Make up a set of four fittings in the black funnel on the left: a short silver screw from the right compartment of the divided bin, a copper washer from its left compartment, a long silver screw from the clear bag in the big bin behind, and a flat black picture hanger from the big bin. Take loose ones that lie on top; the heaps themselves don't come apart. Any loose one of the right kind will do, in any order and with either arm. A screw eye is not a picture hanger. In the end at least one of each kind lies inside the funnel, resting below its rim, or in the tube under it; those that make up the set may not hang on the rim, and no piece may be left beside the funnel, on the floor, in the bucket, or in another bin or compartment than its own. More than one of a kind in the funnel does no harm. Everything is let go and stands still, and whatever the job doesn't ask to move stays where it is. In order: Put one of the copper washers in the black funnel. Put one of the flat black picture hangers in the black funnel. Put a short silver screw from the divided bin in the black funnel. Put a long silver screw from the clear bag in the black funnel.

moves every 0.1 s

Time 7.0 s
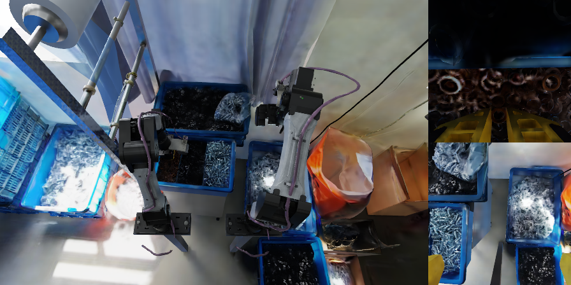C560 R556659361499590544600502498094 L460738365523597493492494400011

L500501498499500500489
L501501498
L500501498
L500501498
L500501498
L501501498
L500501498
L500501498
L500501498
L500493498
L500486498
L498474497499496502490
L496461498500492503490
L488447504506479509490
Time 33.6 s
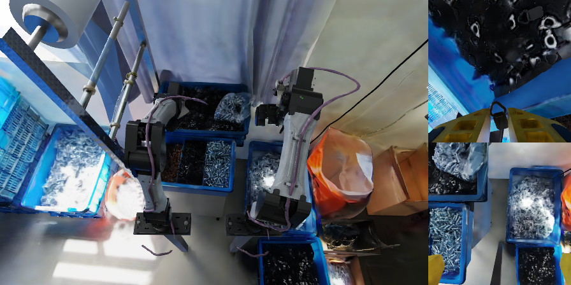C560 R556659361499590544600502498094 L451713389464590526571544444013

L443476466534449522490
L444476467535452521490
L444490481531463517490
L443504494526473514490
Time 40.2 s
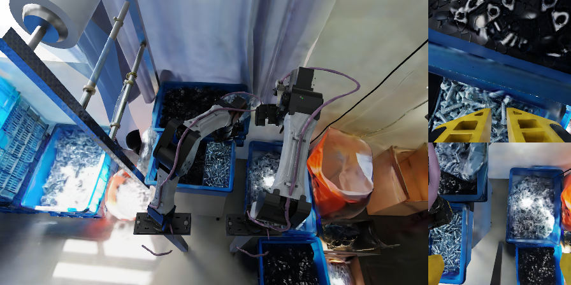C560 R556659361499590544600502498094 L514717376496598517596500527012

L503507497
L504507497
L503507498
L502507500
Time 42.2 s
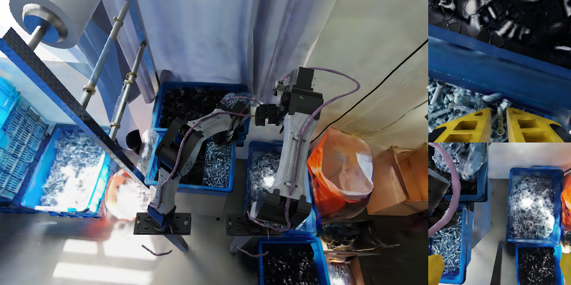C560 R556659361499590544600502498094 L515721374496598517596500527012

hold
hold
L500500500500501500488
L500500500500501500488
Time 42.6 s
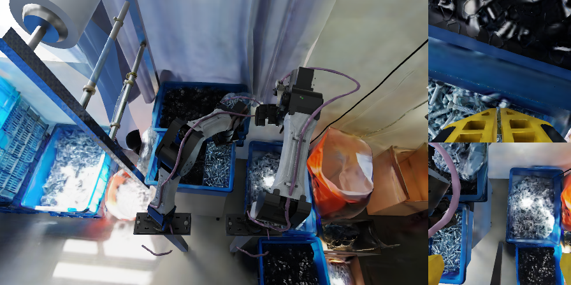C560 R556659361499590544600502498094 L516721375496598517596499528002

hold
hold
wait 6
L499493499
L498486499
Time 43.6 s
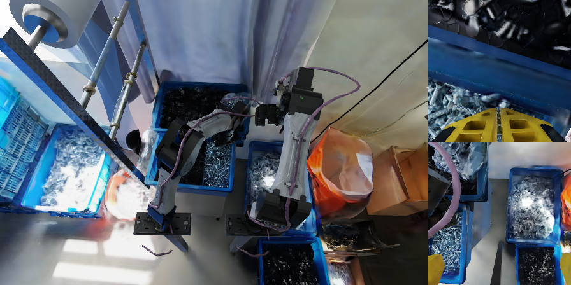C560 R556659361499590544600502498094 L516721375496598517596499527002

L489475498499501504498
L482463498499503506498
L465461501501506512498
L447463505503508517498
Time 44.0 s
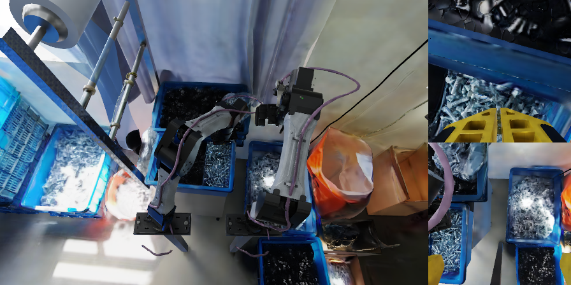C560 R556659361499590544600502498094 L511717373490599514597506523002

L427469507504509522498
L417475507504510524498
L411480505503510527498
L412480506503511527498
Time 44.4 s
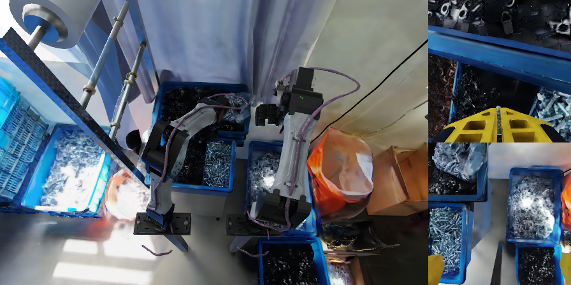C560 R556659361499590544600502498094 L491714374474595515596524516002

L414479509503512528498
L415478511504512528498
L416477514506512528498
L416477516507512528498
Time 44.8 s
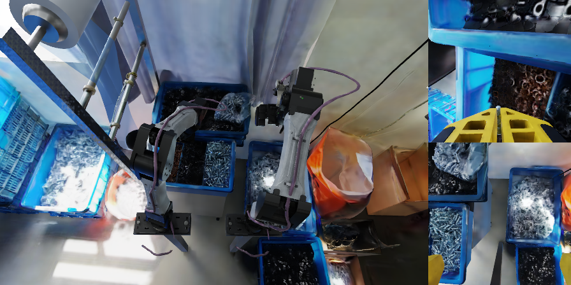C560 R556659361499590544600502498094 L461713373450585515586550505002

L417477518508512527498
L418477521509511526498
L426489524510508520498
L433500527510506516498
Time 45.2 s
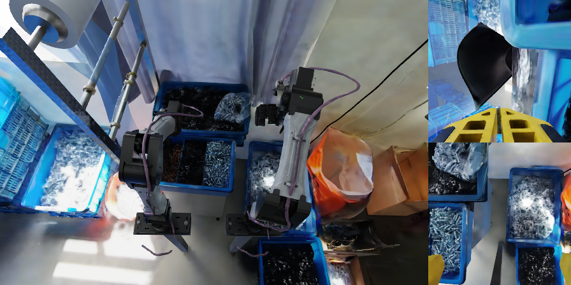C560 R556659361499590544600502498094 L436715373436574519575566498002

L445511528510504510498
L454517526509502507498
L465519524507501505498
L472518520506500503498
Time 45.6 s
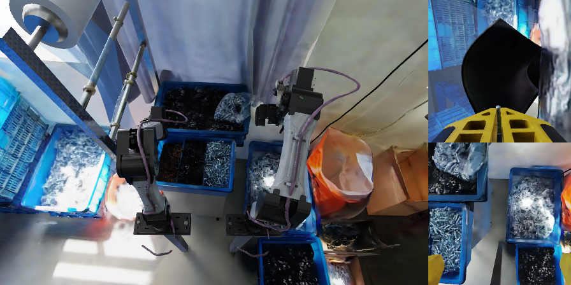C560 R556659361499590544600502498094 L421724376432570520571570498002

L479511516505500502498
L484507511504499501498
L490502508504499501498
L495498508505499500498
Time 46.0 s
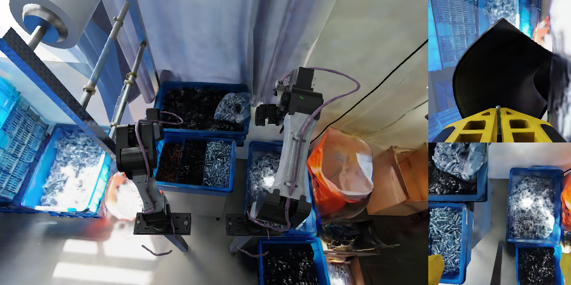C560 R556659361499590544600502498094 L417727377431570519571571498002

L497496508505500500498
L497496507505499500498
L497496507504499500498
L497496506504499500498
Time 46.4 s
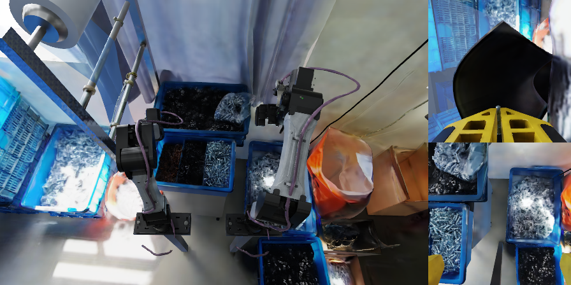C560 R556659361499590544600502498094 L417727377431570520571571498002

L497496506504499500498
L497496505504499500498
L498497505
L499497503
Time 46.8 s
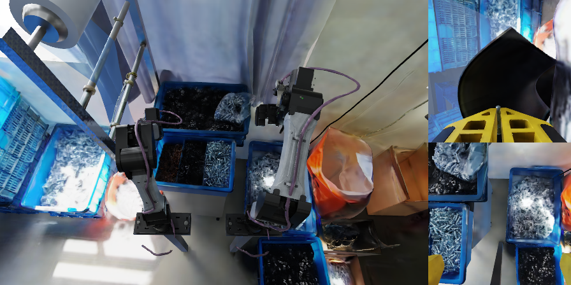C560 R556659361499590544600502498094 L417727378431569521571571500002

L500498502
L500498502
L500498501
L500498501
L500498501
L500498501
L500498501
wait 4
L500499500500500500515
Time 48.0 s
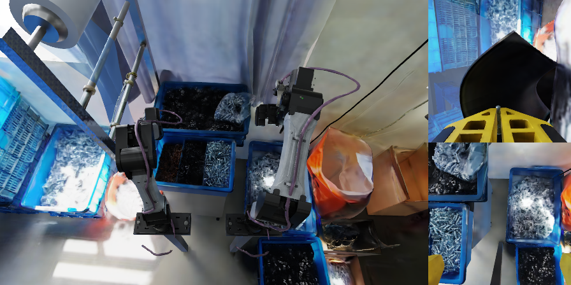C560 R556659361499590544600502498094 L416727379431569522571571501004

L500499500500500500515
L500499500500500501511
hold
hold
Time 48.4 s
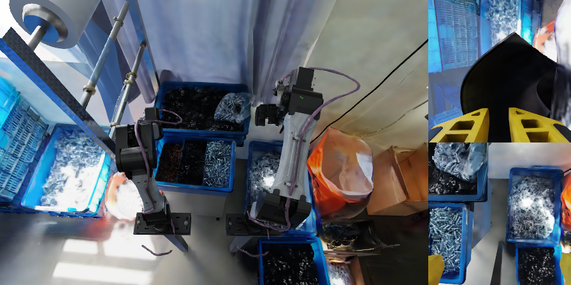C560 R556659361499590544600502498094 L416727379431569522571571501016

hold
hold
hold
hold
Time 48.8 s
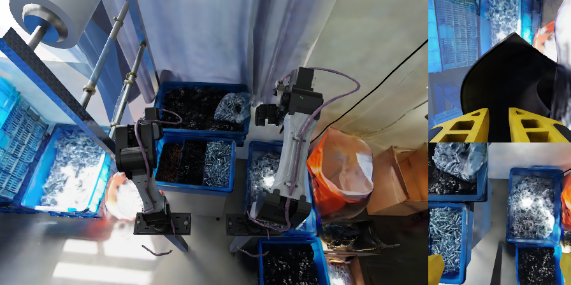C560 R556659361499590544600502498094 L416727379431569522571571501016

hold
hold
R497505505499499500460 L505495498
R494509511498497500460 L509489496
R490517522497496499460 L517481488498499500500
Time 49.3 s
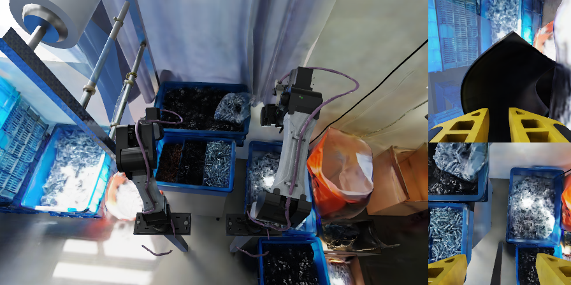C560 R555660362499590544600502500052 L418726378431569522571571501016

R487524533497494498460 L524474482496498499500
R483533543496493497464 L531466475495497498500
R481537549496492497483 L536462470493497498500
R476543555495490496500 L539456463495500492500
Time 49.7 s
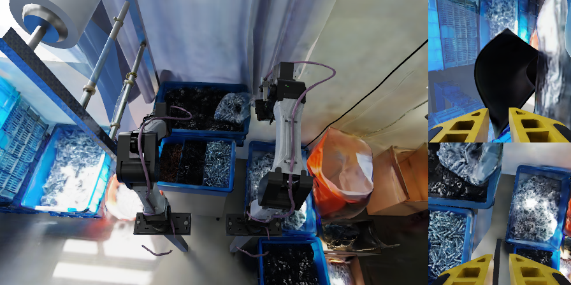C560 R548670374496593537600501510013 L429714375432570523572569501016

R473547557494488496500 L539451458497503487500
R471549558492487496500 L534446451501506480500
R471546559493486497500 L533445449504508474500
R472542558494486497500 L533447447505510471500
